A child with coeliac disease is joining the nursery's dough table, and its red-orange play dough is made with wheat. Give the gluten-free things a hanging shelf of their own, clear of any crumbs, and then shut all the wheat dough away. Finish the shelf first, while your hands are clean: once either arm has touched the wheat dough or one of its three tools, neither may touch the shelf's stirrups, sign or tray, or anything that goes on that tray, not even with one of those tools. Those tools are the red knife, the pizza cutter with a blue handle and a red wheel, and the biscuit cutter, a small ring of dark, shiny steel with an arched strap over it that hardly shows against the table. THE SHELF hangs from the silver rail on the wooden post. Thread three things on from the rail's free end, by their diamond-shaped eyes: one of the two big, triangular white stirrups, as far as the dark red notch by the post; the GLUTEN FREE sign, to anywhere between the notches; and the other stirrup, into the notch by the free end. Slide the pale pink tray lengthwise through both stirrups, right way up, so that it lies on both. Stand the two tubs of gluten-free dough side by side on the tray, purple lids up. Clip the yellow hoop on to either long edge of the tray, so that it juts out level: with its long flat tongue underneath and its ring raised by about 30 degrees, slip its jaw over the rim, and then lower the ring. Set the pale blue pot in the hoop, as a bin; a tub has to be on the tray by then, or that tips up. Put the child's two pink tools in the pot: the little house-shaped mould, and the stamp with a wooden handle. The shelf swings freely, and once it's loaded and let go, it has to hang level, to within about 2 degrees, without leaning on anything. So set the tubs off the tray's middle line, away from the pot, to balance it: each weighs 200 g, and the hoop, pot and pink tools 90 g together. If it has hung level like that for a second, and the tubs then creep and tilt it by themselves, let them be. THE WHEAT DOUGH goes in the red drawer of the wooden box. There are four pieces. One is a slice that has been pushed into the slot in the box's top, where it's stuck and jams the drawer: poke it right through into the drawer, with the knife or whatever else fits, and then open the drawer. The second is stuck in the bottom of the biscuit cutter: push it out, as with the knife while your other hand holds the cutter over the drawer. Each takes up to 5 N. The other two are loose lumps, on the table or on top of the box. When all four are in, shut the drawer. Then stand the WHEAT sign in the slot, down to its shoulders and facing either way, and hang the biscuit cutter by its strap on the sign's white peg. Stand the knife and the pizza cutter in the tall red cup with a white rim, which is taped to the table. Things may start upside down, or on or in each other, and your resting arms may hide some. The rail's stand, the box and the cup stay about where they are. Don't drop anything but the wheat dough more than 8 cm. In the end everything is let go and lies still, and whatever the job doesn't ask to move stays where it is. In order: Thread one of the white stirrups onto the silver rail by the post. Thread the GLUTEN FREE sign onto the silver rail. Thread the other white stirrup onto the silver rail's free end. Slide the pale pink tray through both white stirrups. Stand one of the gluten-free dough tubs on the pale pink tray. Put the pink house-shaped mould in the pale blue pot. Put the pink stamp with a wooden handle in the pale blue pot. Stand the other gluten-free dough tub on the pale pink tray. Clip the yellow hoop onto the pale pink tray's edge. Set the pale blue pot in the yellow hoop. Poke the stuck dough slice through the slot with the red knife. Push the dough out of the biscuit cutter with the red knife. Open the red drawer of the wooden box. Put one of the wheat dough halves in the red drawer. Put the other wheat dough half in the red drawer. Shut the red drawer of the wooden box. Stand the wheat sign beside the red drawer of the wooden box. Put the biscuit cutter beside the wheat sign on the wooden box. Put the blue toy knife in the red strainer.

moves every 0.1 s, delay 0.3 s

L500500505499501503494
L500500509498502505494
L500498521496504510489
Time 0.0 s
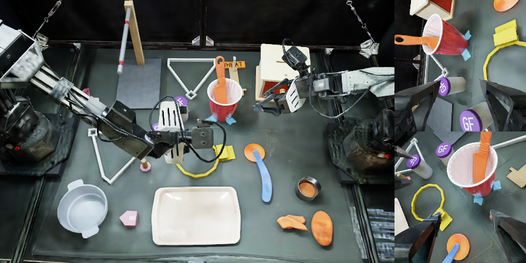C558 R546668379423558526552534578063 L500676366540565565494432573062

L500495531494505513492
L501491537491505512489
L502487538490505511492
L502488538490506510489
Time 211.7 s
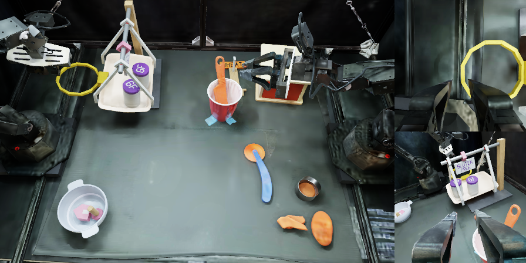C558 R531638381405513527530519594022 L404668402492595530400492497030

L521489474496496497500
L521493473496496498508
L521495470495495498508
L520497472495497498500
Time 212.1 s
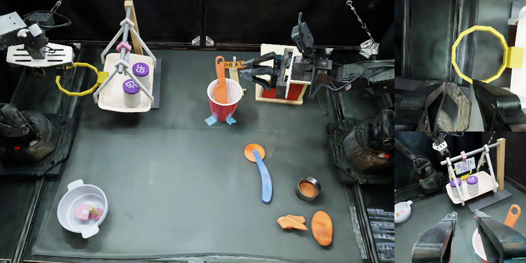C558 R531638381405513527530519594022 L411664392493597524401495491040

L519498470495497498508
L519500467495495498507
L518500468496497499500
L517501467496497499507
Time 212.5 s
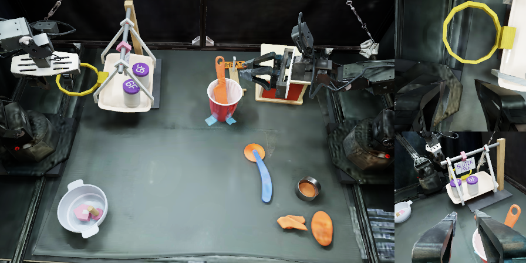C558 R531638381405513527530519594022 L416664383493598519401496485048

L516503464495496498507
L515503465496496498500
L513504463496496498500
L512505461496495498500
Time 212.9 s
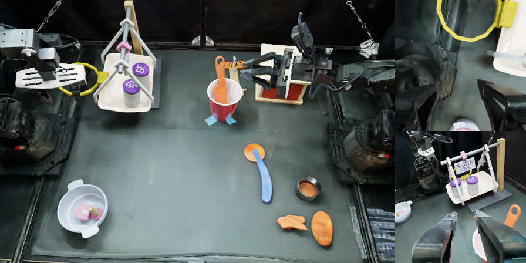C558 R531638381405513527530519594022 L421665371494599513402497479058

L511506462496496498500
L509507461496496498500
L507509460496495499500
L506511459496495499500
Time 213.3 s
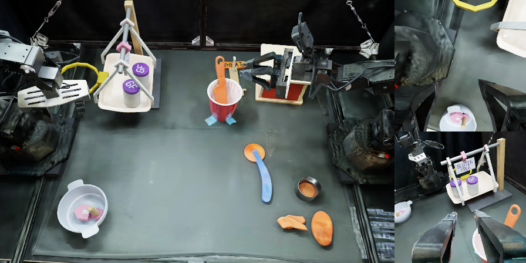C558 R531638381405513527530519594022 L425667359496600508404498472058

L504513459496495499500
L502514461496495498500
L500514465497496499500
L499512471498497499500
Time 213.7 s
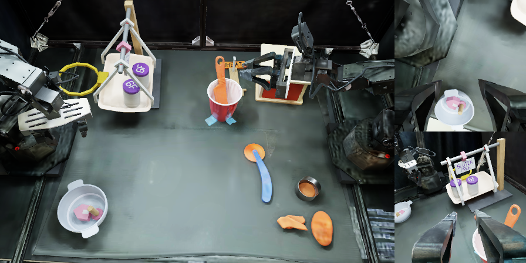C558 R531638381405513527530519594022 L428670345498600503407499464058

L498508483
L498507487499498500500
L497508487
L497508486499498501500
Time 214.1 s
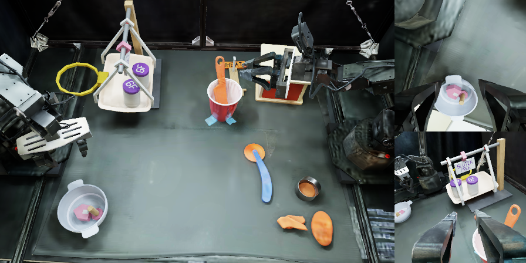C558 R531638381405513527530519594022 L429674335500600500408500460058

L496507488
L496506490499498500500
L497505491
L497505491
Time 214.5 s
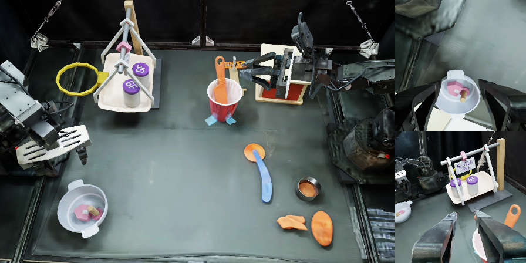C558 R531638381405513527530519594022 L429676331501600499410500457058

L497505493500499501500
L497504495
L497503495
L497502496
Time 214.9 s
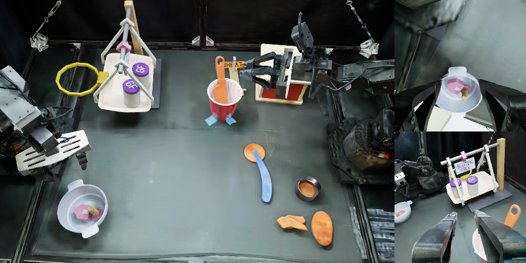C558 R531638381405513527530519594022 L429678329501600499410501456058

L497501498
L497500498
L497500499
L497500499
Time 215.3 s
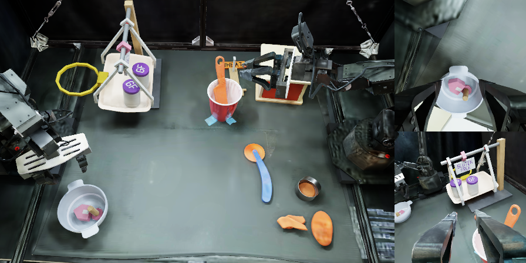C558 R531638381405513527530519594022 L429679328501600499411500455058

hold
hold
hold
hold
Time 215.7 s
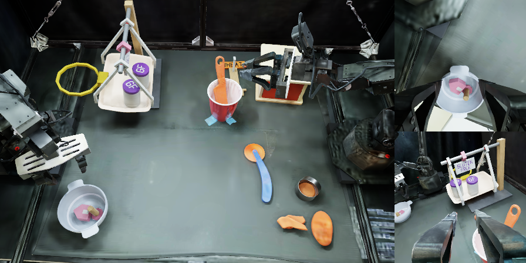C558 R531638381405513527530519594022 L429679328501600499411500455058

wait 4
L500506500
L501510500
L501517500
L501519499
L500518499
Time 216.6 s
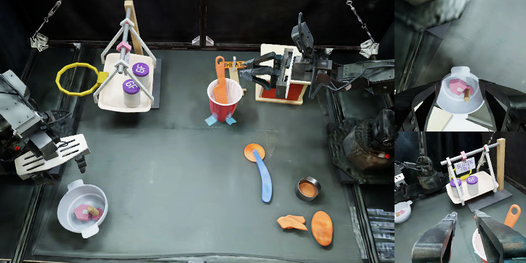C558 R531638381405513527530519594022 L429680328501600499411500455058

L500515500
L500512500
L500511500
L500510500
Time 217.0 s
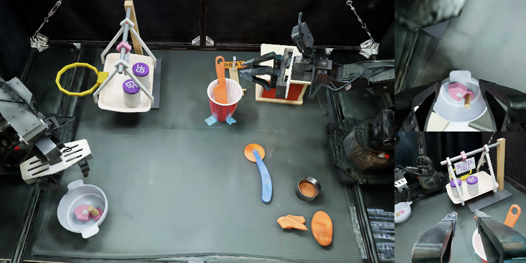C558 R531638381405513527530519594022 L429686327501600499411500455058

L500510500
L500508501
L500506500
L500506500
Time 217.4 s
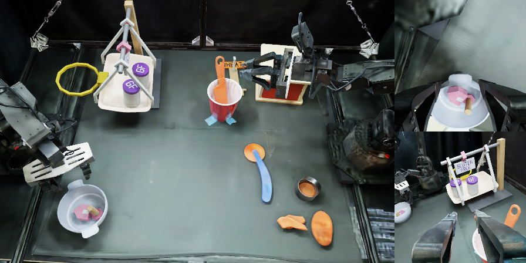C558 R531638381405513527530519594022 L429689327501600499411500455058

L500504500
L500502500
L500502501
hold
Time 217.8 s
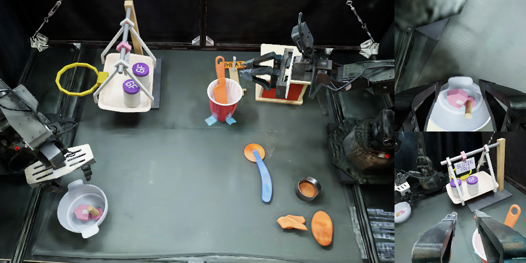C558 R531638381405513527530519594022 L429691327501600499411500455058

hold
hold
hold
hold
L501500500500500500460
